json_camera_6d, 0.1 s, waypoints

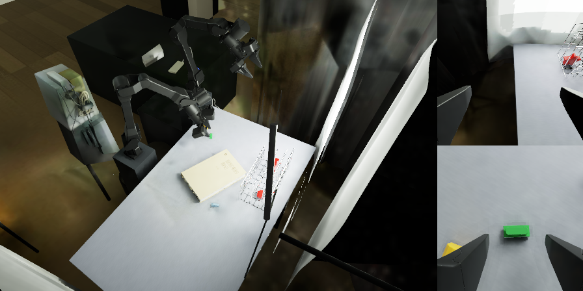R -51 -69 1362, 47 61 64, -8 75 -65, 52. L 164 -336 1257, 66 72 21, -53 65 -54, 86. Camera 1033, 0 -65 -76
{"right": {"position": [-0.051, -0.069, 1.362], "rotation": [0.881, -0.253, -0.399, -0.080, 0.753, -0.653], "gripper": 0.052}, "left": {"position": [0.164, -0.336, 1.257], "rotation": [0.529, -0.246, -0.812, -0.533, 0.648, -0.543], "gripper": 0.086}}

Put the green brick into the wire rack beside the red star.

{"right": {"position": [-0.048, -0.064, 1.367], "rotation": [0.884, -0.265, -0.386, -0.058, 0.755, -0.653], "gripper": 0.053}, "left": {"position": [0.164, -0.337, 1.257], "rotation": [0.528, -0.247, -0.812, -0.532, 0.649, -0.544], "gripper": 0.086}}
